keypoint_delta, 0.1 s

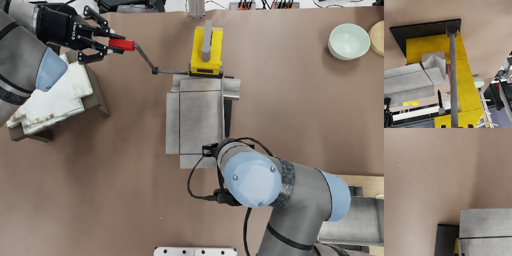R 55 650 105, -5 95 32, -100 -5 -1, 3. L -207 515 337, 88 48 -2, 11 -17 98, 28. Camera 833, -5 97 23, 100 5 0

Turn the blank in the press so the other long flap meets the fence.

R420498477535499487549500506 L500500500501499504499501495
